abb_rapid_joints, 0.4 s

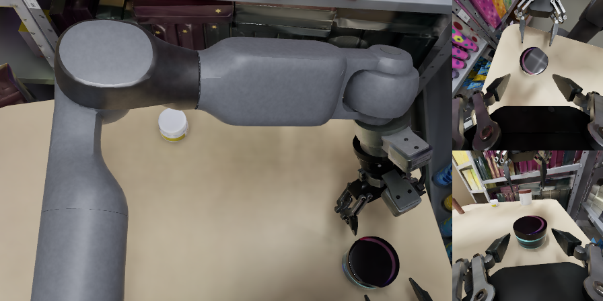R joints -140 64 43 126 17 27 -15, 209 -201 68, 85 44 -28, 46 -89 1, 87. L joints 146 83 -107 -86 -39 10 69, 310 -156 135, -40 -27 -87, -56 83 0, 88. Camera 97 78 928, 36 5 -93, 14 -99 0
T_ROB_R: MoveAbsJ [-139.8,64.3,42.7,126.2,17.0,26.8,-14.8], vmax, fine, tool0;
T_ROB_R: g_MoveTo 87.4;
T_ROB_L: MoveAbsJ [145.8,83.3,-107.4,-85.8,-39.2,9.7,68.6], vmax, fine, tool0;
T_ROB_L: g_MoveTo 87.6;

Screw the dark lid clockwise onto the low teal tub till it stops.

Stop;
